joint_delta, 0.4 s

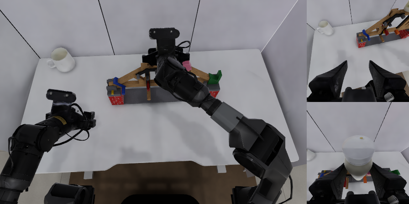R joints 51 114 -112 -46 58 58, 442 0 316, 82 3 -57, 5 -100 2, 56. L joints -9 50 -45 -1 50 2, 240 267 249, 60 -11 -79, -16 -99 1, 59. Camera -5 23 834, 44 2 -90, 1 -100 -2

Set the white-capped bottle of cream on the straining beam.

R500484501485487505460 L500500500500500500501
